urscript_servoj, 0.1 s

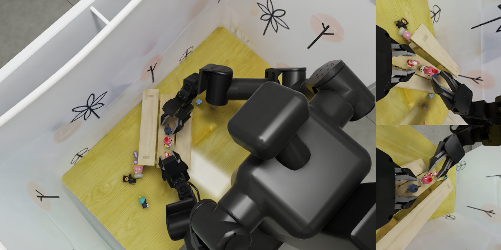R joints -15 -15 44 -106 22 40 68, 339 85 153, -7 70 -71, 99 10 0, 44. L joints 48 34 -9 -140 21 31 14, 262 171 136, 74 -26 -62, -33 -94 0, 39. Camera 101 225 1349, 16 -16 -98, -72 -69 0
servoj([-0.2695, -0.2624, 0.7756, -1.8421, 0.3777, 0.6931, 1.1931]) # right
rq_move(149) # right
servoj([0.8439, 0.5964, -0.1650, -2.4449, 0.3739, 0.5420, 0.2487]) # left
rq_move(162) # left

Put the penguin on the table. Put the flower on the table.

servoj([-0.2983, -0.2707, 0.8208, -1.8126, 0.3224, 0.6914, 1.1322]) # right
rq_move(159) # right
servoj([0.7961, 0.5834, -0.1931, -2.4086, 0.3648, 0.5416, 0.2460]) # left
rq_move(171) # left
